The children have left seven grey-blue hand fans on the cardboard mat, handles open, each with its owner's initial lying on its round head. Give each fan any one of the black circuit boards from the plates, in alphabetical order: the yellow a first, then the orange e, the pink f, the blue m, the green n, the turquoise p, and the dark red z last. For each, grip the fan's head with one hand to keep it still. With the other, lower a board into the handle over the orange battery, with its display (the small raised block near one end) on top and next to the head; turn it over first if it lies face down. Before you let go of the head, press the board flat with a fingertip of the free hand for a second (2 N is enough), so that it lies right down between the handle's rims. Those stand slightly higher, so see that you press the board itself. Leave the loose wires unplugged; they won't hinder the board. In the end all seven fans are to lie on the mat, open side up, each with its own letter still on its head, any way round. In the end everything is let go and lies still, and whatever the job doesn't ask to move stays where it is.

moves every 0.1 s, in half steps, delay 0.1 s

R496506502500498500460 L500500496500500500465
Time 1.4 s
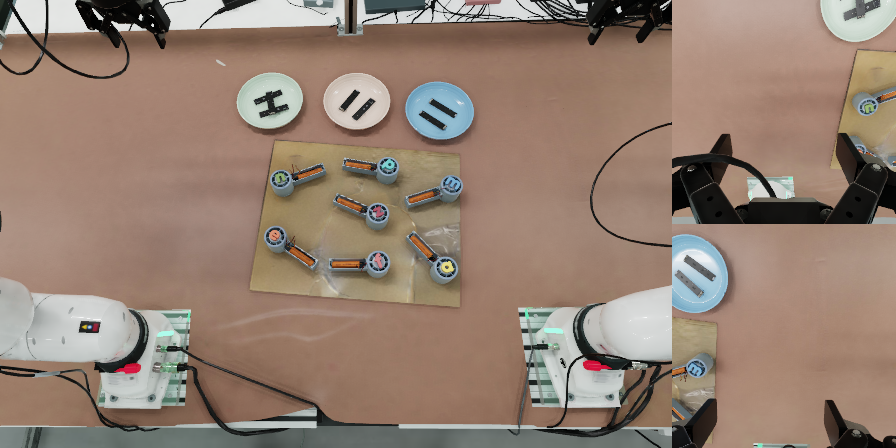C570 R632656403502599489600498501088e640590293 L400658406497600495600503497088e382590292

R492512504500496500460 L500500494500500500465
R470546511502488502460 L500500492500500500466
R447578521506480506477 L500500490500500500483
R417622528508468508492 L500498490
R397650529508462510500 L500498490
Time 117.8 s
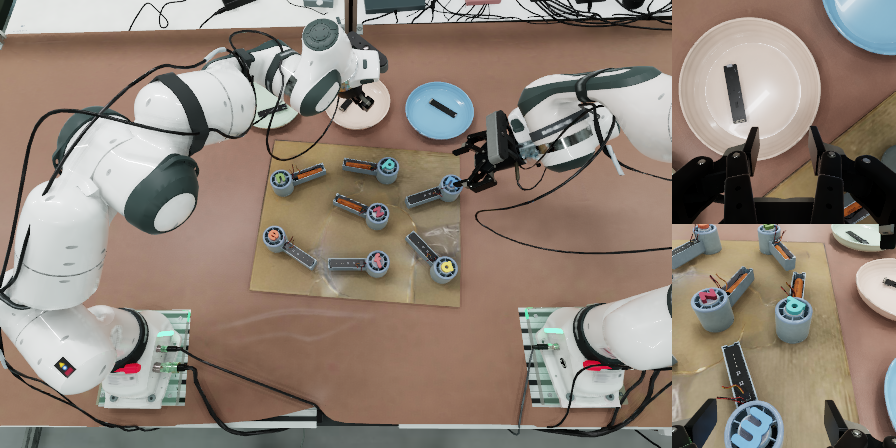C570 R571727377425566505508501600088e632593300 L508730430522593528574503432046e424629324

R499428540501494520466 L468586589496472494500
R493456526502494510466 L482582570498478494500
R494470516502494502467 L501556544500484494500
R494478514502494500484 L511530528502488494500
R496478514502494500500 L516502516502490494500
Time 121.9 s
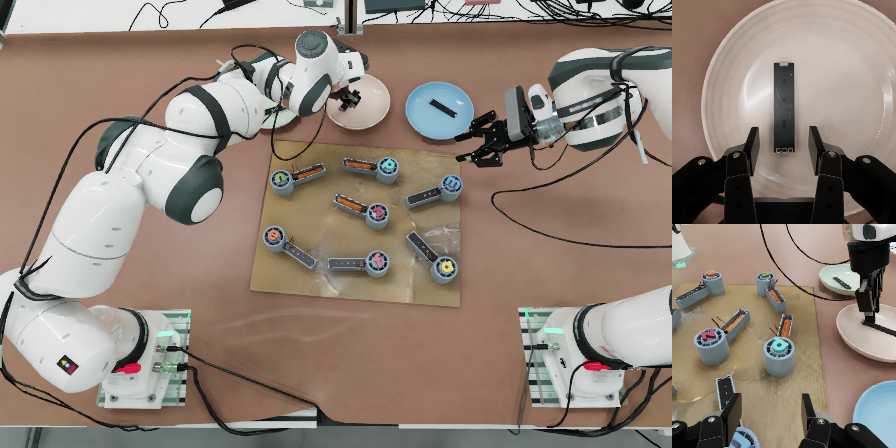C570 R571718382419558503505501600054e636591298 L502752441520594529582501443046e426646332

L506530514
L506516514
L508508516
L508506516
L508506516
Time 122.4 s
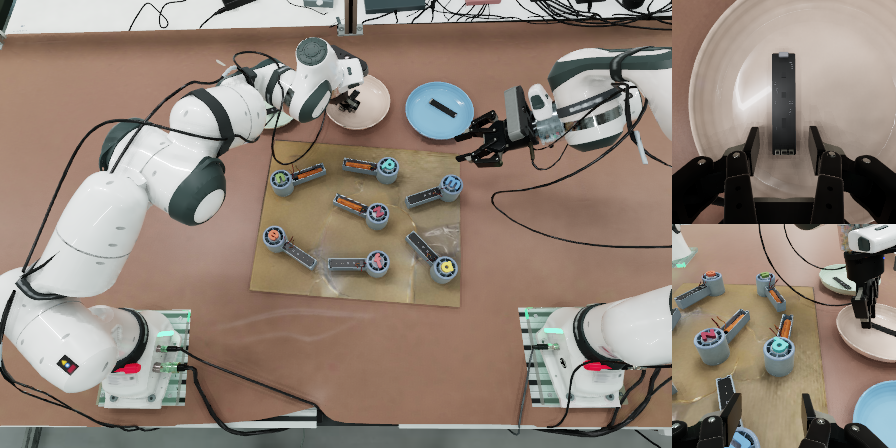C570 R571718382419558503505501600054e636591298 L502754441520594529582500443046e426648333

L508506516
L508506514502502496460
L508506514502500498460
L508506510502500498460
L506504506500500498471
L504502502500500500480
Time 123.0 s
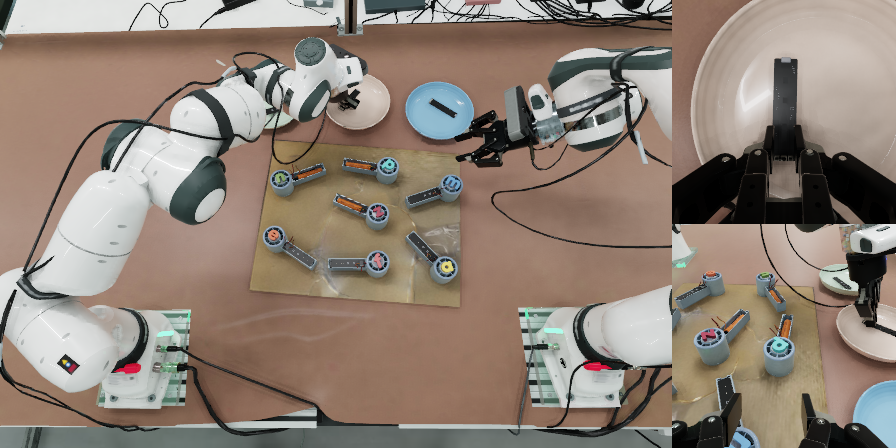C570 R571718382419558503505501600054e636591298 L503754443521593530582500443020e426650333

L500502500500500500480
L498502498498500500480
L498502496
L498502496
L498502496
L498502496
L498502496
L498502496
L498494496
L498488496
L498472492498496498490
L498458488496492494490
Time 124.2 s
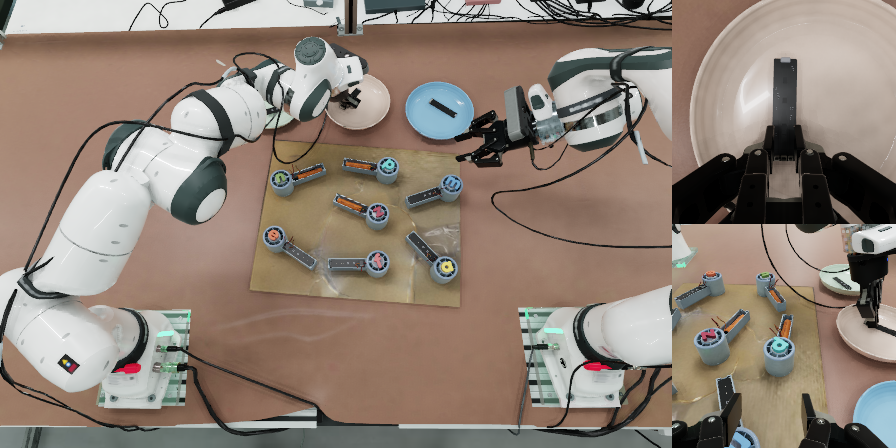C570 R571718382419558503505501600054e636591298 L503754444522593530582498443020e425649333

L501438470487472476490
L499422452477454459490
R498502502 L494408426462434441490
L488398406450420431490
R478498505500500504500 L483392390436414428490
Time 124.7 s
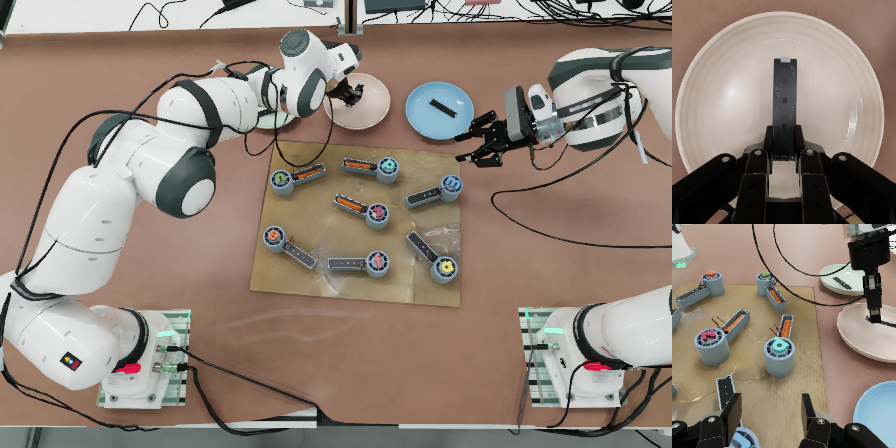C570 R570718382419558503505501600054e635592299 L508743437546586522588458478020e418639334

R460496511500500508500 L479392379428414428490
R409488526501498520500 L477394375420418432490
R363480540501498532500 L475400375414422436490
R324478555503496542500 L473406377406428441490
R308482565505496546500 L475412379399434443490
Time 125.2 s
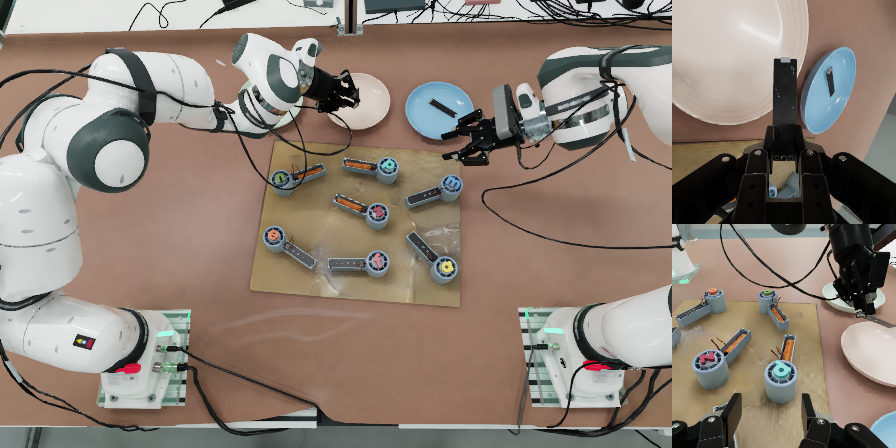C570 R555714383413549502503502600054e632594303 L510724422575565513554428544020e402624334

R314488567505496546500 L477416377393444447490
R324492569505498544500 L479418375389452447490
R356494564503500538500 L479428381391462453490
R382494559503502532500 L477436387395470459490
R421494550503502524500 L477454399411480470490
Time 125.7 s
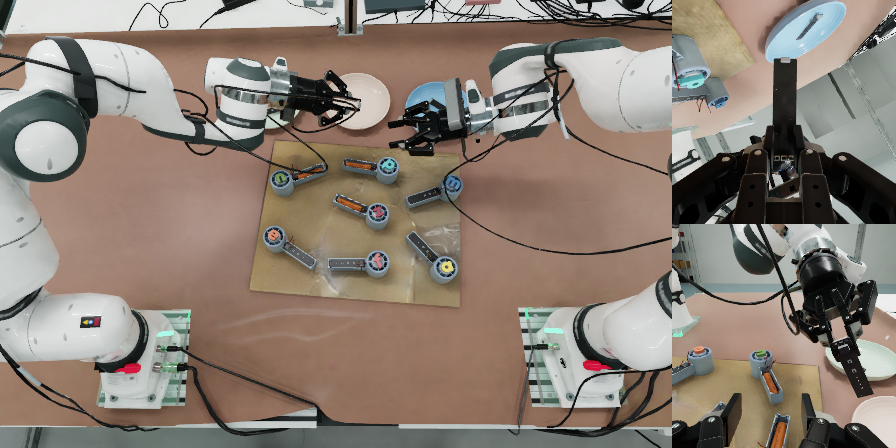C570 R524711389404527498499502600054e624602317 L511706406594534505508466594020e388617332

R449492543506504518500 L478466411425488480490
R473492535506504514500 L480484427448494491490
R485492528504506510500 L482494439464496499490
R491494524504506508500 L481504451478498503490
R491494522504506508500 L481510457486500508490e495474476
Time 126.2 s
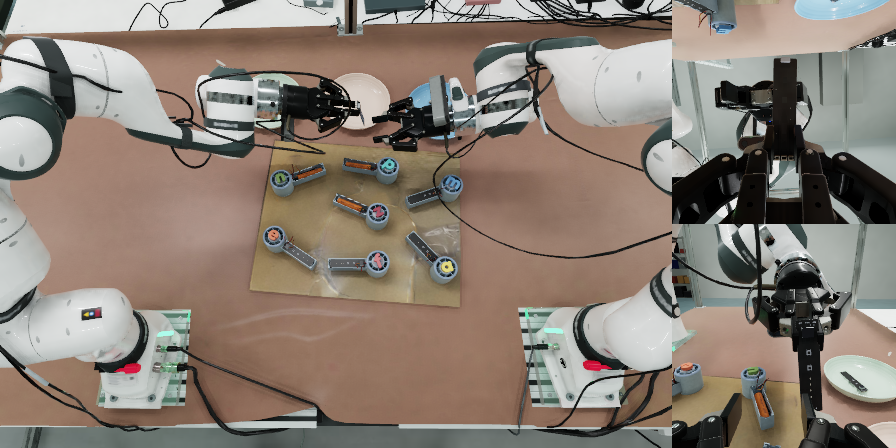C570 R519711392403523498499502600054e621606322 L511699399598520502499496600020e382615331

R491496520504506508500 L481512459490502510490
R493496520504504508500 L481514461492502510490
R494498516502504506500 L481516463492502512490
R496502512 L481518463492502512490
R498502508 L483516466494502512490
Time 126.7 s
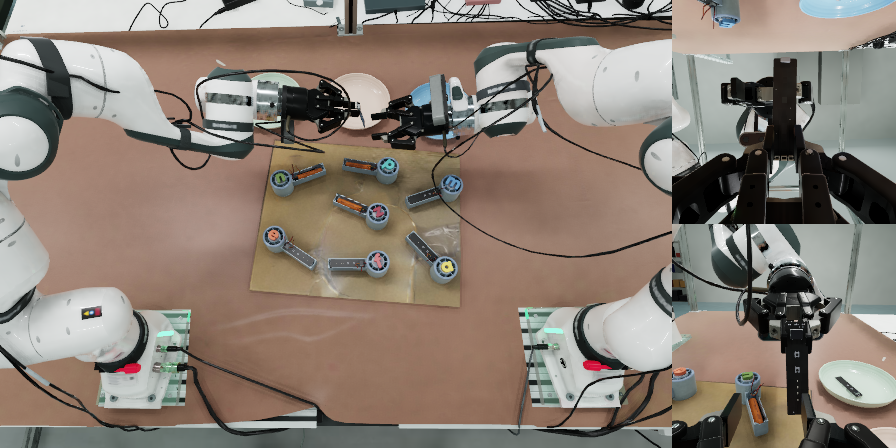C570 R518710394402520501501500600054e621607322 L511699398598520501499499600020e381614330

R500502504 L485512474498502510490
L490508482500502508490
L494506492
R504498500 L500506500
R504498500 L502506504
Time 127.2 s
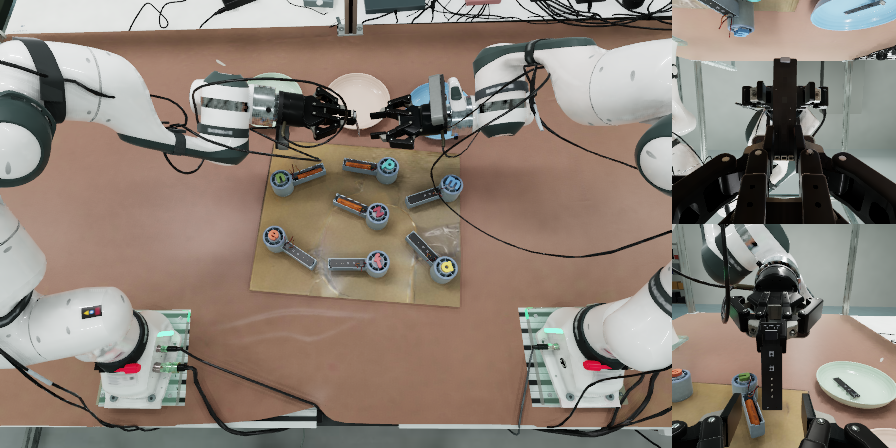C570 R517711395402519501501500600054e621608323 L508700394597525500500500600020e382611327

R504498498 L504504506
R504498498 L504504504
R502498498 L504502506
R502498498 L504502506
L506502506
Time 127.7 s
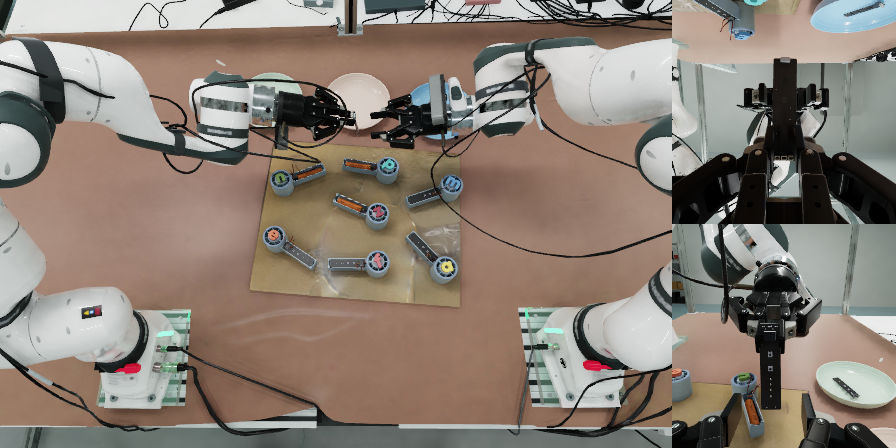C570 R518711395402519501501500600054e621608323 L508701394597525500500500600020e382610327

L506502506
L506502506
L506502506
L506500506
L504500506
L504500504
hold
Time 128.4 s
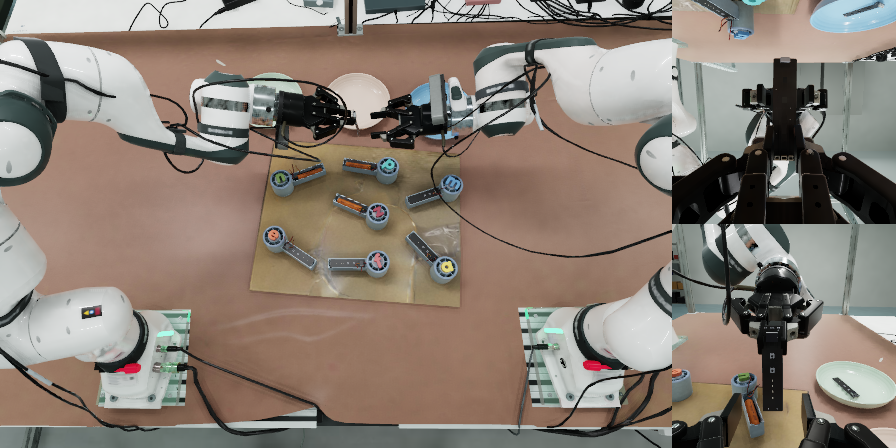C570 R518711395402519501501500600054e621608323 L509701394597524500500500600020e382611328

hold
R494502496502498500500
R486506496502498502500
R468512493502498504500
R450520493504498504500
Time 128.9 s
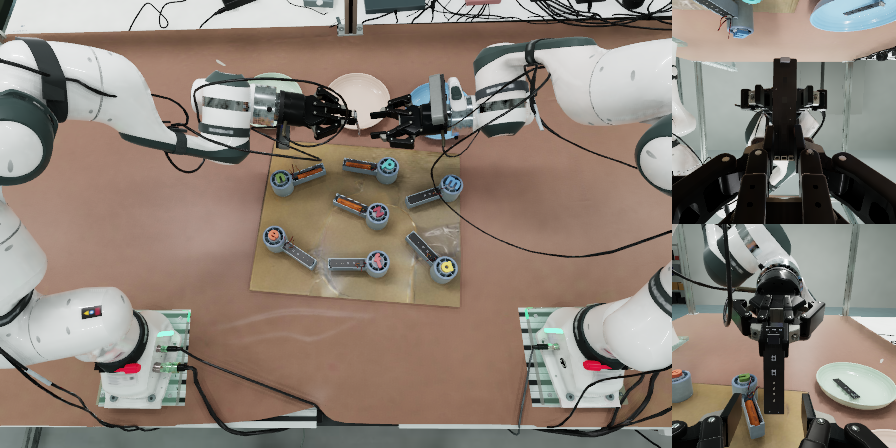C570 R517710394402518501501500600054e620608323 L509701394597524500500500600020e382612328

R446524495
R448526499
R460524507
R472520513
R480518515
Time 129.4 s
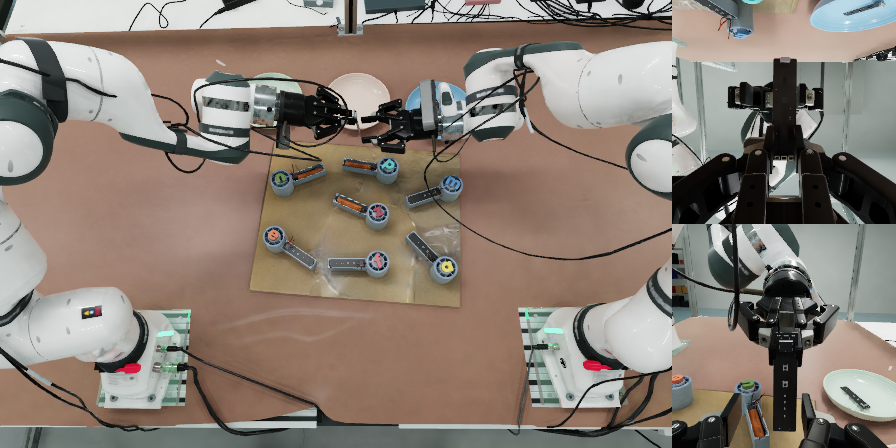C570 R511711392401517499499499600054e618609324 L509701394597524500500500600020e382612328

R484516514
R484516514
R486518512
R486518510500502500460
R488514508500502500460
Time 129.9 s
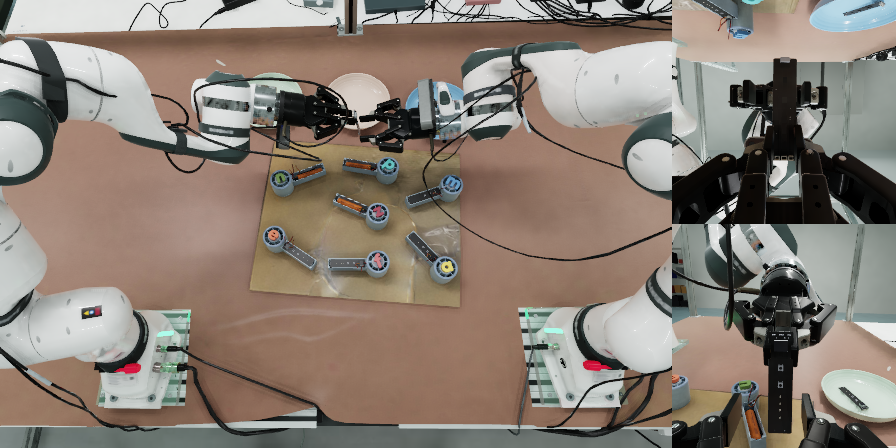C570 R510712393401517500500499600052e618610325 L509701394597524500500500600020e382612328

R494510504500500500460
R498502502500500500465
R500498494500498500480
R502498494500498500480 L500496500
R502498494500498500480 L500496500
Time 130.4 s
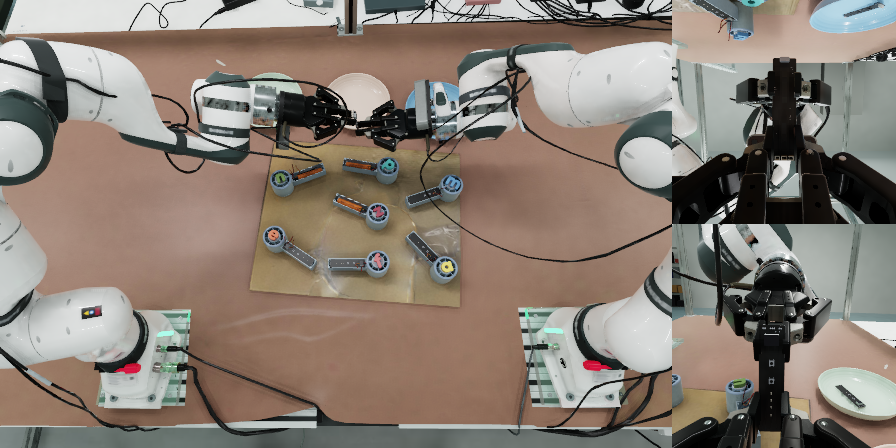C570 R509713395401516501501499600020e617612326 L509701394597525500500499600020e382612328

R502498492 L500496500
R502498494 L500496500
R502498494 L500496500
R502498492 L500496500
R502498494 L500496500
R502498494 L500496500
R502498494 L500496500
R502498494 L500496500
R502498494 L500496500
R502498494 L500496500
R502498494 L500496500
R502498494 L500496500
R502498494
R502498492
R502500492
R500500494
R500500494
R500500494 L500500500498500498520
R500500494 L500500500498500498520
R500502494 L498500502498500498520
L498500502498500500513
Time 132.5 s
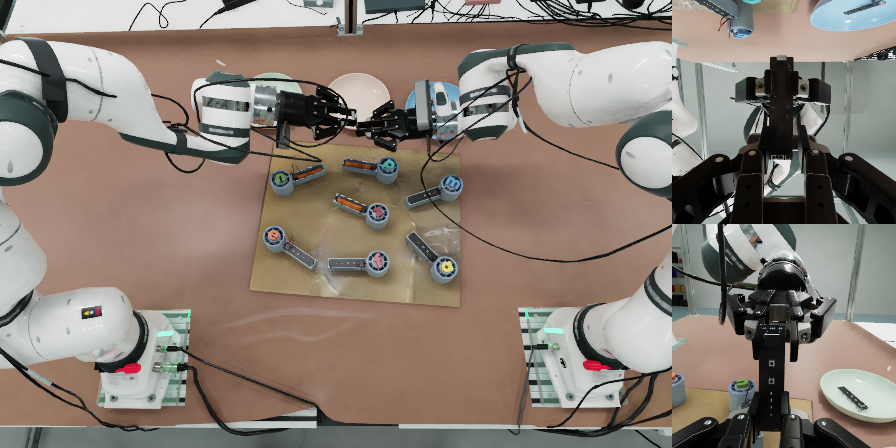C570 R509714392401517499498499600020e617612326 L509700394597524500500500600040e382611328

R504498512 L498504502
R504496514 L498504502
R504498512 L498504502
R504498512 L498504502
R504498512 L498504502
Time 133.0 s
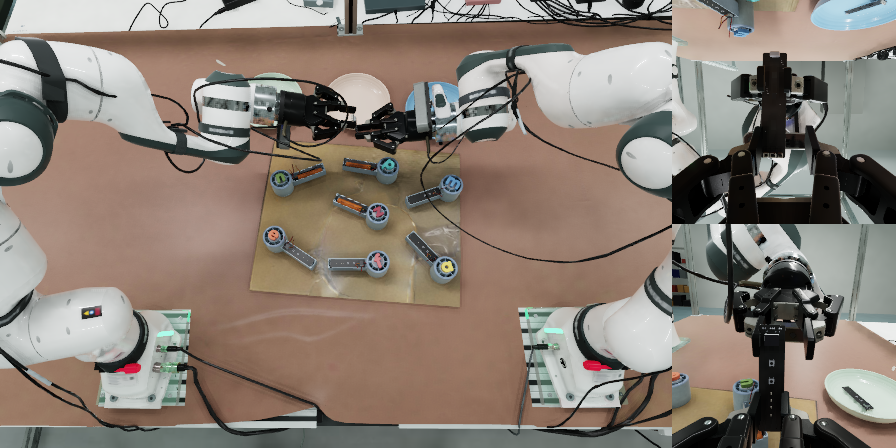C570 R509713392401517499498499600020e617612326 L509700394597524500500500600040e382611328

R504498512 L498504502
R502498510
R500498508 L492500498
R498498506 L488498496
R498500506 L468496493
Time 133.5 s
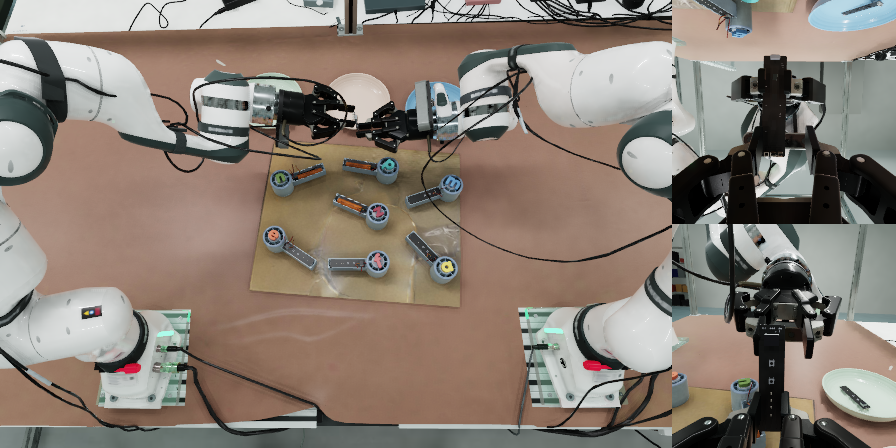C570 R510713393401517499499499600020e618611326 L508700395597524500500501600040e381611327

R498500504 L448494491
R492508500502500488490 L421514480502502512500
R484516496505500478490 L399534467501502522500
R462534487513496444490 L380566441501506538540
R441546476520490417490 L368590422501508548540
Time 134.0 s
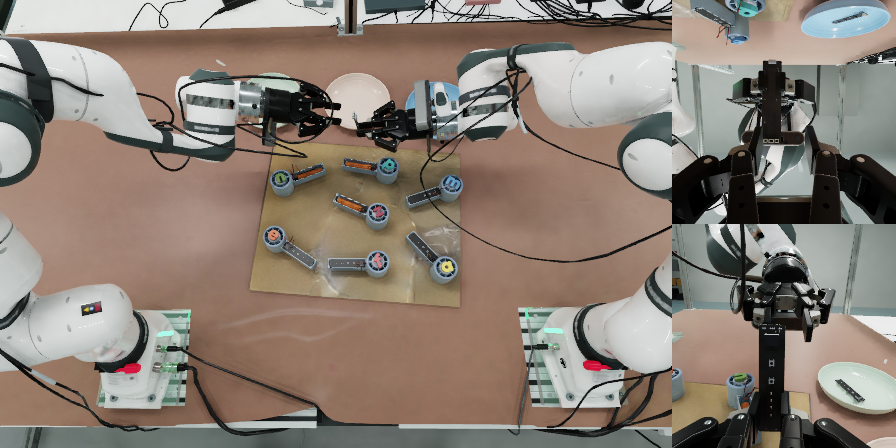C570 R510717394404526502501497600020e615610323 L496703396596529501499500600040e379608324

R429550470521482403490 L358608412500508558540
R426528482522484419490 L396580429503504546535
R434532492520484429490 L392584431503504548521
R452542503520486434490 L427556446503504534509
R458560509516482430490 L411572444503504538500
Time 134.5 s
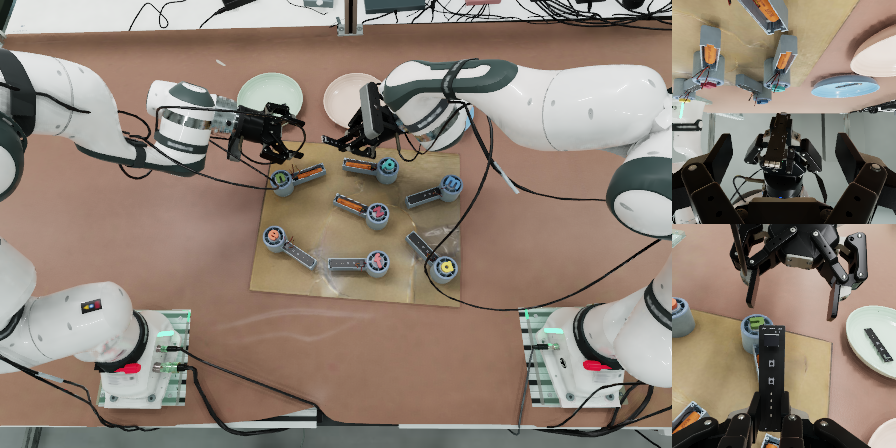C570 R498722386432574498487490599020e603609313 L476719386585553499501501600088e379601315

R462560515514486436490 L435552456501504530500
R444570509514480422490 L415570448501506536500
R454562511510482438490 L439550458501506528500
R450562513510480432490 L433556454503506530500
R450564515510478428490 L429558452503506532500
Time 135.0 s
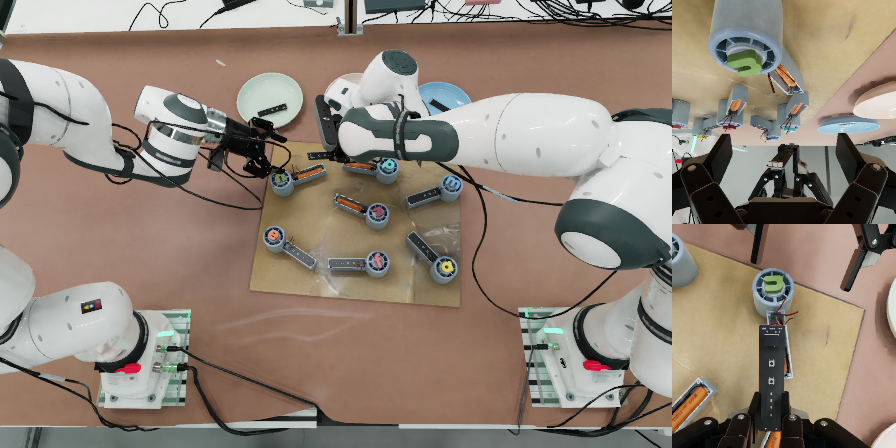C570 R492729383468595498474493596020e589617308 L464728381576565498502501600088e380599312

R459558519508480434490 L437552454503504530500
R459552525509484446490 L447542459501504526500
R471544529509488464490 L465526467501504520500
R485536532509492476490 L479516475502506514500
R497526530508494484490 L487510480504504512500
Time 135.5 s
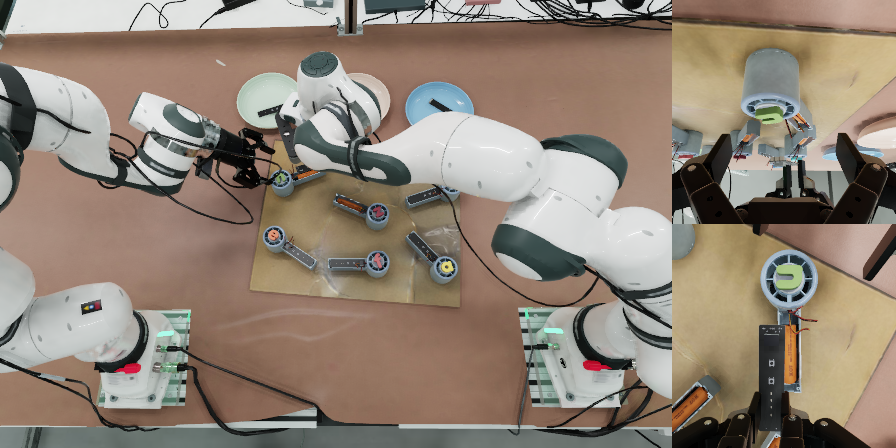C570 R486735382495600497466502594020e578632309 L456735378568573497503501600088e380598310

R503516524508496488490 L491508480504504510500
R508512518506496490490 L491508480502504510500
R508512514506496490490 L491508480502504508500
R504512512504496492490 L492504482502504506500
R498510508504498496490 L492502488
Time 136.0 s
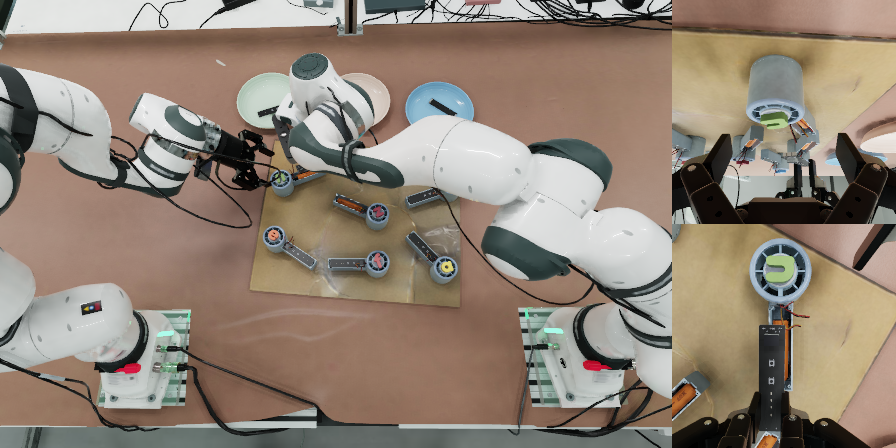C570 R486736384500600499464501593020e576637310 L456736376566575497504501600088e381597309

R496506506 L496500494
R498502504
hold
R500496500
R500496498
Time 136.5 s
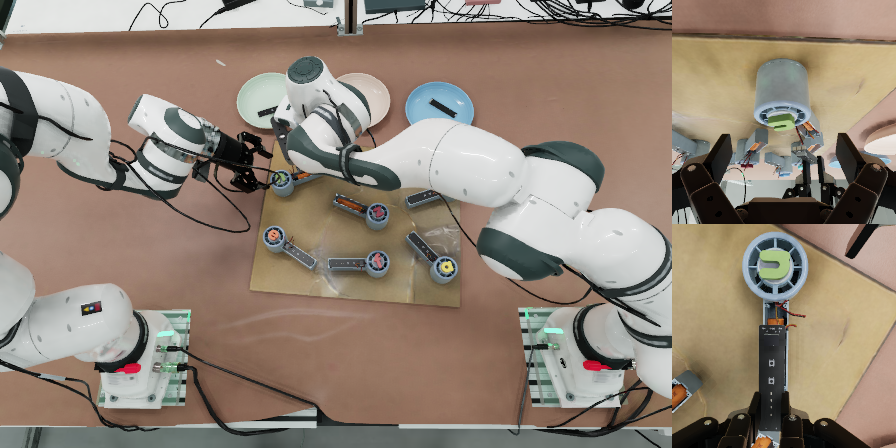C570 R486737385501600500464500593020e575639310 L455736375565576497505500600088e382597308

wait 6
L506510502
L510518500
L522542501
L532566501
R502502498 L540576501
R502504498 L544576507500498496500
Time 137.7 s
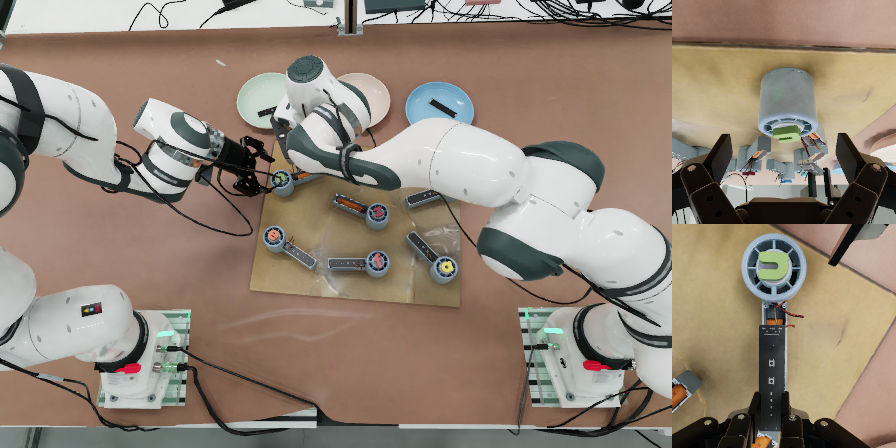C570 R486737385500600501464500593020e575639310 L457742373563578496505501600088e382599312

R498524496 L540556515
R494542496498498500490 L530536519500498494500
R490546496 L521518521502498494500
R486546498 L513506520502498496500
R484536502 L510502516
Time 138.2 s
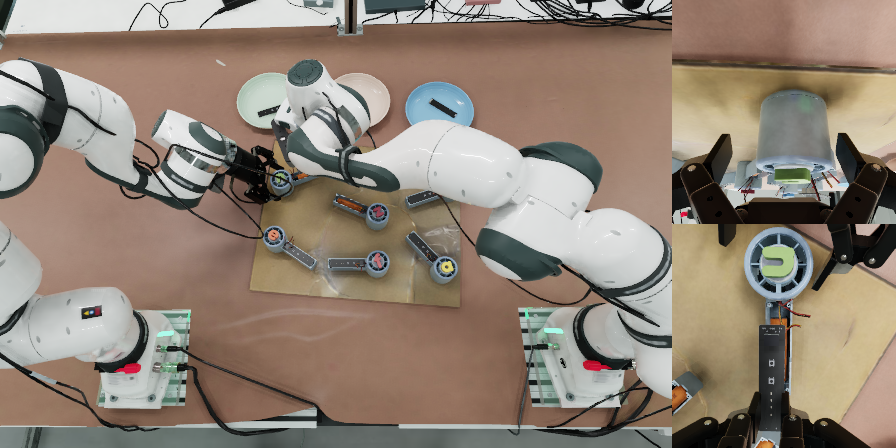C570 R486741384502600499464501593020e575640310 L460749373563577495505502600088e381605321

R482522506 L510500514
R482514508 L510500512
R482510508 L508502512
R482510508 L506502508502498496460
R482510508 L504504504502498498460
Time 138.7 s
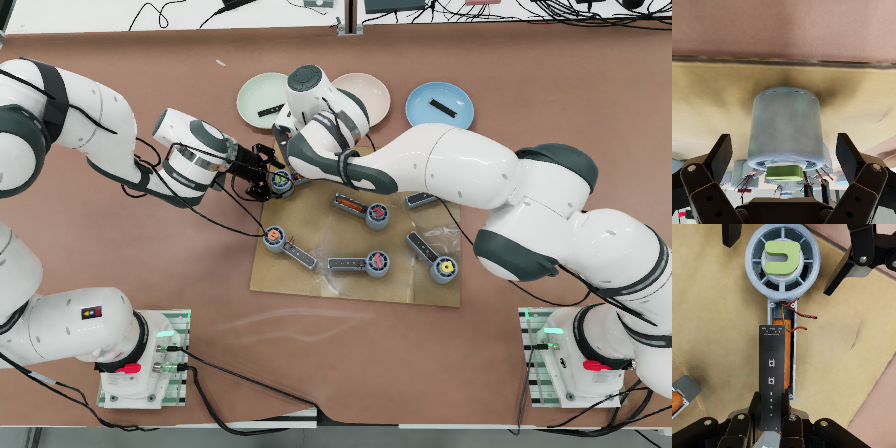C570 R486742384502600500463501593020e574641310 L461749374564577496505501600080e381605321

R484510508 L502504502500498498460
R488510506 L502502500500500498460
R492506504 L502500500500500500460
R496502504 L502500500500500500460
L502500500500500500460
